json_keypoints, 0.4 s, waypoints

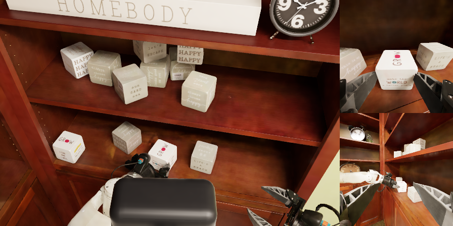R 285 -222 190, 58 81 10, 81 -58 1, 85. L 518 45 45, 83 -41 -38, -44 -90 0, 75. Camera -112 -11 889, 72 2 -70, 3 -100 0
{"right": {"points": [216.0, -319.0, 178.6, 242.4, -191.1, 189.9, 328.2, -252.3, 191.0]}, "left": {"points": [418.4, 94.0, 90.8, 497.1, 2.4, 45.2, 539.1, 87.7, 45.6]}}

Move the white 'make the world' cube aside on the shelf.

{"right": {"points": [208.6, -333.6, 179.8, 235.8, -205.8, 190.1, 321.3, -267.5, 190.4]}, "left": {"points": [418.3, 93.0, 90.8, 499.7, 6.8, 45.3, 536.4, 81.5, 45.6]}}
